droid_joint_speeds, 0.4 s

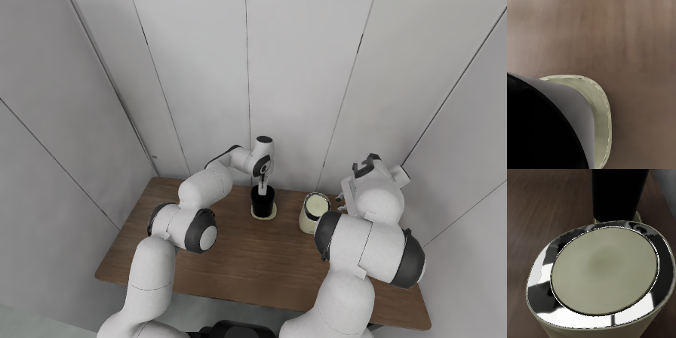R joints -3 14 -31 -113 42 99 -91, 502 -431 180, 5 64 -77, 100 -8 -1, 31. L joints -15 42 -19 -73 11 110 -72, 640 -100 139, -8 -1 -100, 99 -11 -8, 2. Camera -74 -61 1019, 69 1 -73, 0 -100 -1

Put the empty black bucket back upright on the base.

[0.00, 0.00, 0.00, 0.00, 0.00, 0.00, 0.00, 0.61, -0.02, 0.00, 0.02, -0.01, 0.00, 0.02, -0.01, 1.00]
